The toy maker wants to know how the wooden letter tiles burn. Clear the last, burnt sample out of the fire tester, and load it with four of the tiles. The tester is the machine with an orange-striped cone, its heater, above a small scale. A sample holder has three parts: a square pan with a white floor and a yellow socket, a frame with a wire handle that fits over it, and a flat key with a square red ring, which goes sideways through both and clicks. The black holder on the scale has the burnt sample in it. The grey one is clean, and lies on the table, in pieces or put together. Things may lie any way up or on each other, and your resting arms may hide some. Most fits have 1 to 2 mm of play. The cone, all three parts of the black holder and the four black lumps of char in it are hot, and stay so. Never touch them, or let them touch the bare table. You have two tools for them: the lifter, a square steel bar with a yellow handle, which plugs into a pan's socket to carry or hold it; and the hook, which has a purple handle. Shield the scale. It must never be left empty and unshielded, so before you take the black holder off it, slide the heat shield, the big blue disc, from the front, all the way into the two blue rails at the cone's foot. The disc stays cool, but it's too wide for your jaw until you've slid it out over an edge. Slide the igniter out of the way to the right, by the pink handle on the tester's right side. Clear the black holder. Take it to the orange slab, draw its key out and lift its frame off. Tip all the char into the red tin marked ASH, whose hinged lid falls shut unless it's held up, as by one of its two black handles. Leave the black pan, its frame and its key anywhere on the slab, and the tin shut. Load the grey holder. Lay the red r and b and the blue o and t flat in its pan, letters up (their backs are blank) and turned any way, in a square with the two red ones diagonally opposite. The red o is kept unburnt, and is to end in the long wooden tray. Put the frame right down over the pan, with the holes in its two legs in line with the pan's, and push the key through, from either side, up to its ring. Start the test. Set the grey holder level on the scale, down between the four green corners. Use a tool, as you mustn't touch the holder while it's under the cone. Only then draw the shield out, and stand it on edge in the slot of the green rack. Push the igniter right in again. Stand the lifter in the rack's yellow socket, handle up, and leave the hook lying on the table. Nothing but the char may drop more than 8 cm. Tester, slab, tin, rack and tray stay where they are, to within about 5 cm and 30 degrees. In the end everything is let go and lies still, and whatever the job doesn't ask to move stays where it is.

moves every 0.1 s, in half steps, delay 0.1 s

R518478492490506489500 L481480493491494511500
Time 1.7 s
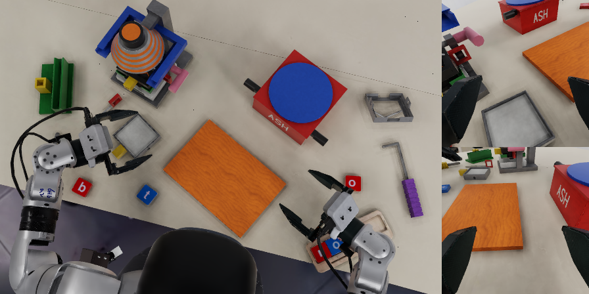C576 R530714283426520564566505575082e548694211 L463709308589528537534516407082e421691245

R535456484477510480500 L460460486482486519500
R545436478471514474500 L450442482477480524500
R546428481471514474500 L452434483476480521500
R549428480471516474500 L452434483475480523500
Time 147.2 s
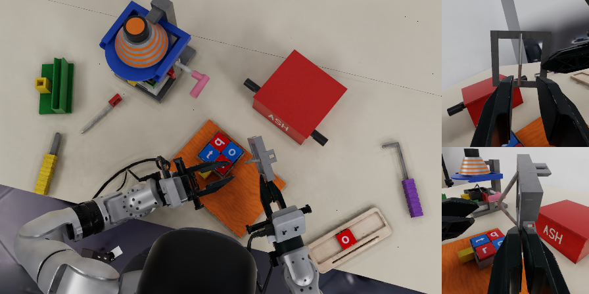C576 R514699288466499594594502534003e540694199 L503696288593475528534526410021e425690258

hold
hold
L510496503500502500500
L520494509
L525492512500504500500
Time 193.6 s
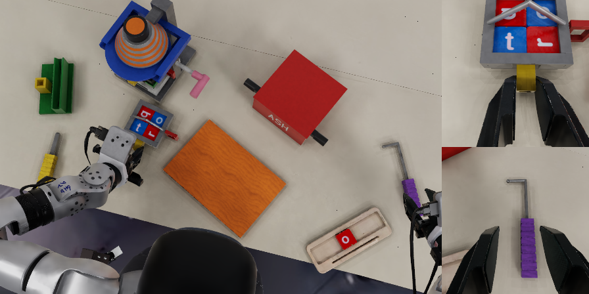C576 R588715282483559579598503519039e563675216 L456726307530570565591500458016e412666258

R516524500498506496500
R514524496497504498500
R514520496
R514520496
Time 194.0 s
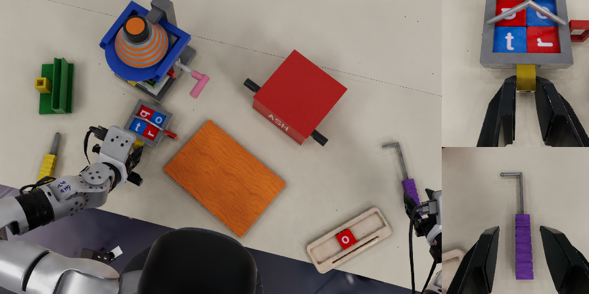C576 R589719283485559579598502518039e563677219 L456726307530570565591501458016e412666258

R512522495497504498500
R511520497
R509512496 L500500500500500500517
R508506495 L500500500500500500517
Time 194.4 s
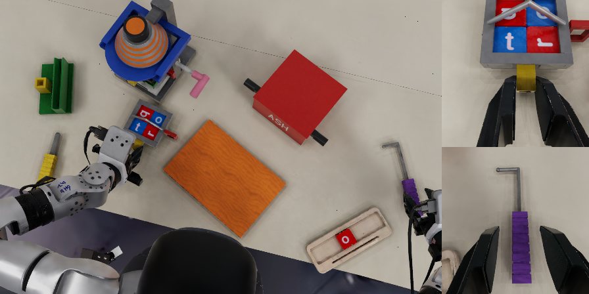C576 R590721283485559579599501517039e562678221 L456726307530570565591501458017e412666258

R506504494 L500500500500500500512
R508504495
R506504494
R505504496
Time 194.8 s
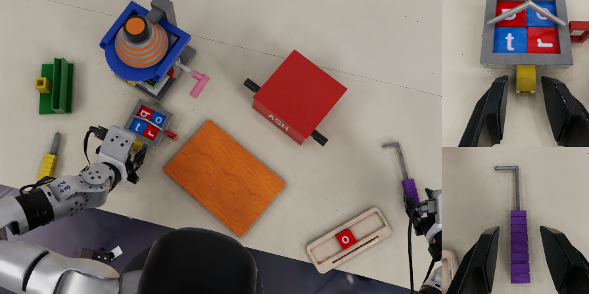C576 R591722283486560579599501516039e562679221 L456726307530570565591501458031e412666258

hold
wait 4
L497480494
L494460487
L497446482
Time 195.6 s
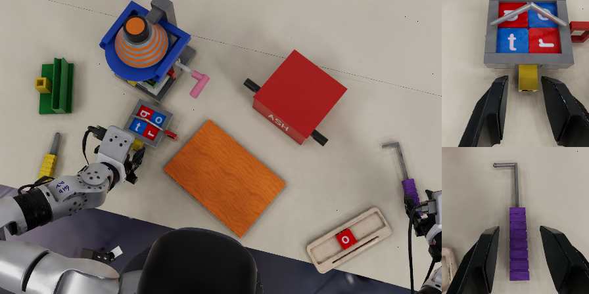C576 R591722283486560578599501516039e562679221 L455724307529570565590503457031e412664257

L501444479499498497500
L504464486
L508484491
L506498497
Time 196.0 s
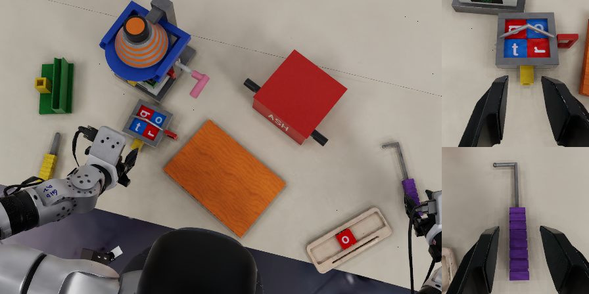C576 R591722283486561578599501516039e562679221 L454716305529569566590504457031e411655256

hold
hold
L504500498498500496500e500502500
L514498499500504493500e498508499
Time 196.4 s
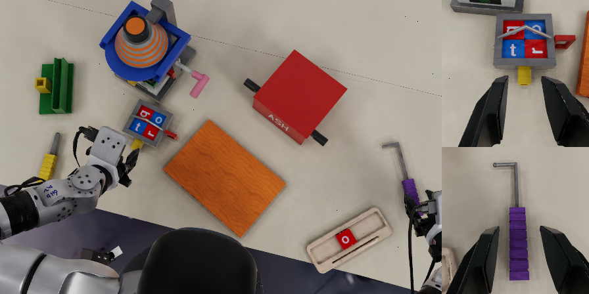C576 R591722283486561578599501516039e562679221 L455716305529569566590503457031e411656256

L530496501503510488500e498518496
L541492505507516481500e497528494
L543488509510518478500e495536488
L543480514515518474500e495544481
